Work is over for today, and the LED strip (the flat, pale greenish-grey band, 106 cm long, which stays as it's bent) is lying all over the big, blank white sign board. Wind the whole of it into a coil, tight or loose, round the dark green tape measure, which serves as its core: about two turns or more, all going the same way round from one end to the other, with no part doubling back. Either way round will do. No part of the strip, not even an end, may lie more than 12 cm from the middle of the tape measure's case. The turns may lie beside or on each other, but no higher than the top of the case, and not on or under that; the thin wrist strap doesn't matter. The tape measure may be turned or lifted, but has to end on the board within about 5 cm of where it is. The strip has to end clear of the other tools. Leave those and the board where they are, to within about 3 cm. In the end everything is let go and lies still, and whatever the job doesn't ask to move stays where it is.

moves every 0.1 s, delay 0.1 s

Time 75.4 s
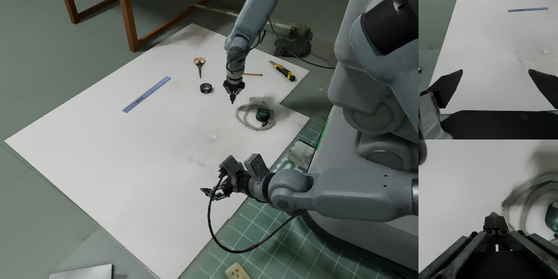C548 R527756530500600500598500481000e566599543 L502711398440561551565501576102e623624328

R500501497
R501501497
R501501498
R501501498
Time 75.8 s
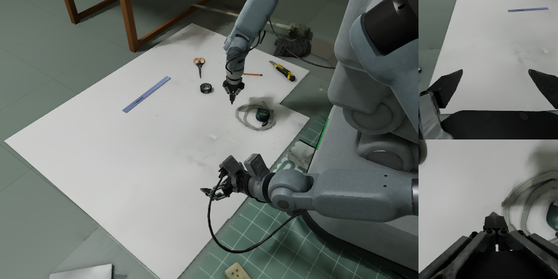C548 R527756530500600500598500480000e567600544 L502711398440561551565501576102e623624328

R500501498
hold
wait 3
R501506499
R502511500
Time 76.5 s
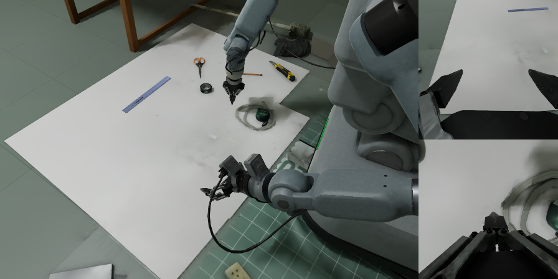C548 R527757529500600499598500480000e567601544 L502711398440561551565501576102e623624328

R503514501
R502514502
R502512501e507514502
R504510500e508513503
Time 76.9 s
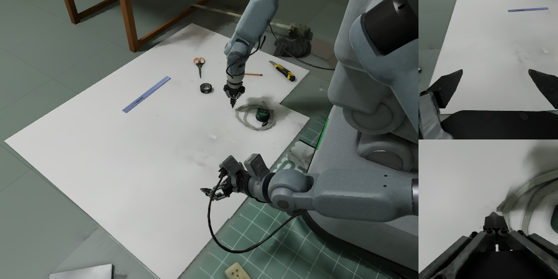C548 R528761529500600499598499481000e567605543 L502711398440561551565501576102e623624328

R508506498
R511502498
R512500496
R513500496
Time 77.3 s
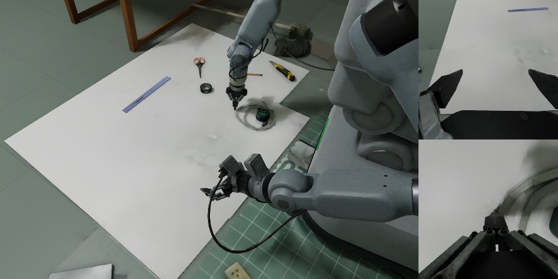C548 R532764528500600499598499480000e570607544 L502711398440561551565501576102e623624328

R507499499
R507499499e508501507
R507499499e508501508
R509500497
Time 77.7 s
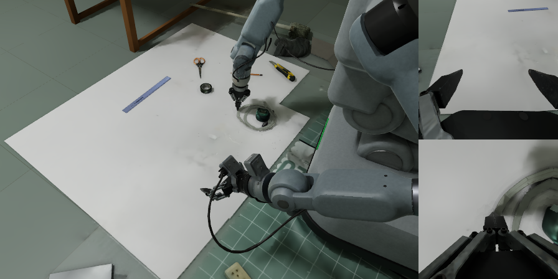C548 R534763528500600500598500480000e572607546 L502711398440561551565501576102e623624328

R509500496
R509500497
R509500498
R507500499
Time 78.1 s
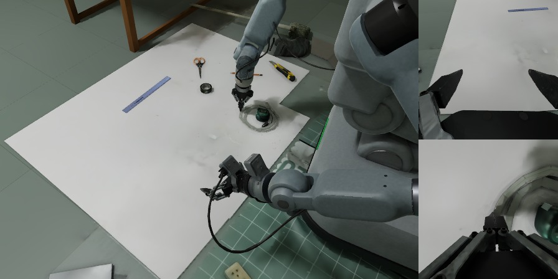C548 R537763526500600499598500480000e573607548 L502711398440561551565501576102e623624328

R504500500
R502500501
hold
hold
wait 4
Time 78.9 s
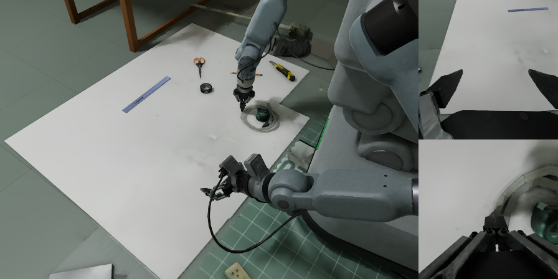C548 R539763526500600499598500480000e573607548 L502711398440561551565501576102e623624328

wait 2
R492485502
R484471504
R479459499499500501540
R481454491498500501540
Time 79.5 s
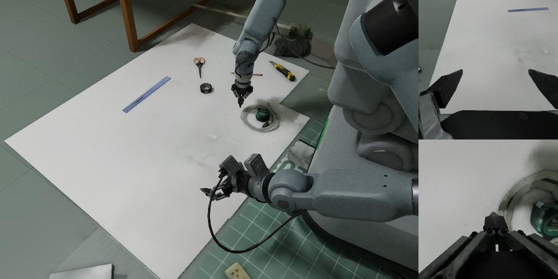C548 R534754528500600500598500480008e573599550 L502711398440561551565501576102e623624328

R485453480496500501540
R487453474496499502522
R492455470495499502510
R494456468494500502500
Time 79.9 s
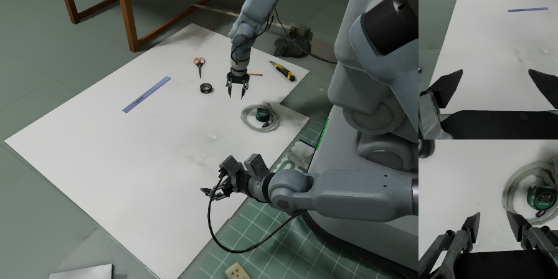C548 R529735520498600495598501481049e573587553 L502711398440561551565501576102e623624328

R497473480496500502500
R498490490
R501500497
hold
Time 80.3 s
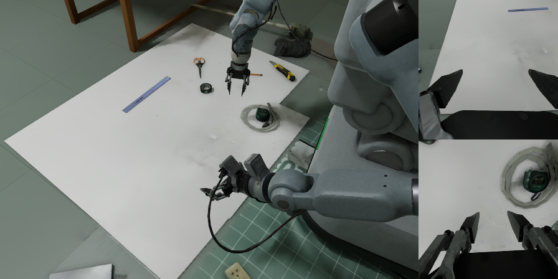C548 R529729515497600492598502481049e575582555 L502711398440561551565501576102e623624328

hold
hold
hold
hold
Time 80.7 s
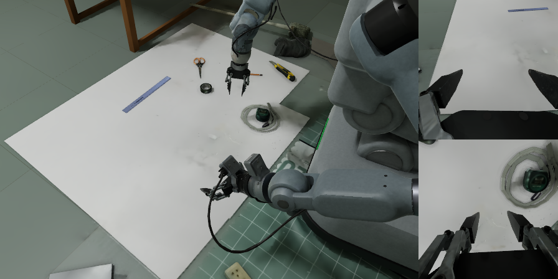C548 R529729515497600492598502481049e575582555 L502711398440561551565501576102e623624328

hold
hold
hold
hold
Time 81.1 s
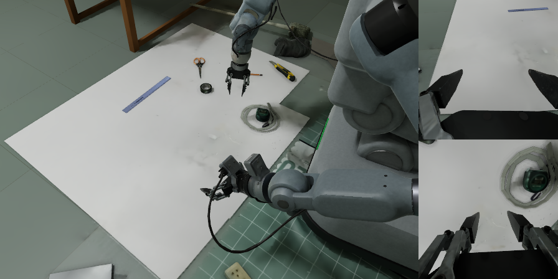C548 R529729515497600492598502481049e575582555 L502711398440561551565501576102e623624328

hold
hold
hold
hold
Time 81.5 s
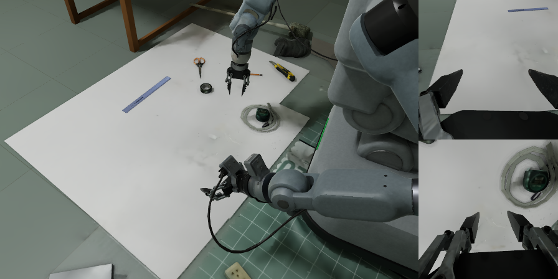C548 R529729515497600492598502481049e575582555 L502711398440561551565501576102e623624328

done
